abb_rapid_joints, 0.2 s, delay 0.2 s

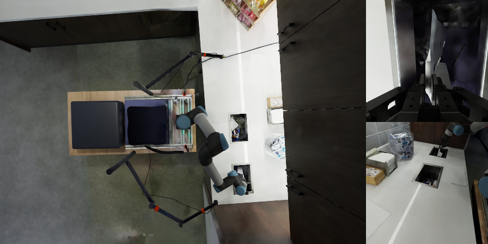R joints -241 -54 85 -130 -72 28, 535 -529 47, 34 1 -94, -94 -5 -34, 9. Camera -7 65 1994, 0 -3 -100, 100 -1 0
MoveAbsJ [-240.8,-54.2,84.6,-129.7,-72.3,27.8], vmax, fine, tool0;
g_MoveTo 8.8;

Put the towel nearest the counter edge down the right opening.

MoveAbsJ [-240.8,-54.3,84.4,-129.3,-72.3,27.8], vmax, fine, tool0;
g_MoveTo 48.6;
